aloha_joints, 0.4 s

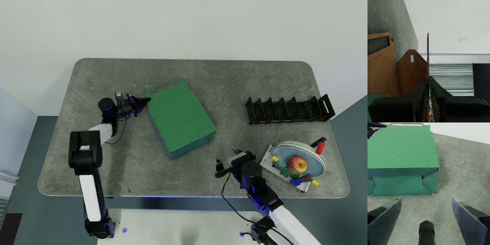R joints 31 49 28 -6 4 2, 281 -159 150, 78 37 -50, 43 -90 0, 73. L joints 3 133 78 54 65 -88, 538 173 124, 47 -88 -1, 1 0 100, 3. Camera 15 13 959, 44 -1 -90, 2 -100 2
[0.045, 2.313, 1.362, 0.948, 1.130, -1.540, 0.03, 0.535, 0.863, 0.484, -0.105, 0.074, 0.035, 0.83]

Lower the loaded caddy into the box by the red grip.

[0.006, 2.049, 1.230, 0.818, 1.092, -1.296, 0.00, 0.381, 0.647, 0.590, -0.338, 0.166, 0.044, 0.50]
